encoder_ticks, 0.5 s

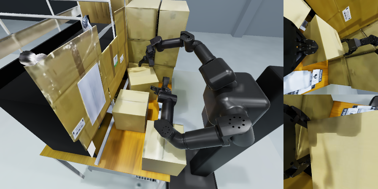R joints 60 -114 -42 -63 4 -25 56, 513 -589 249, 23 -19 -95, 91 39 14, 102. L joints -61 3 -85 -99 48 42 29, 409 -317 248, 53 -73 -43, -84 -38 -38, 0. Camera 361 552 1041, 11 -69 -72, -99 -16 1
2728,746,1568,1336,2095,1765,2680,102,1355,2078,1086,920,2596,2523,2375,0

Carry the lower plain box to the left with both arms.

2731,743,1566,1328,2090,1751,2678,103,1354,2071,1092,917,2594,2516,2381,0
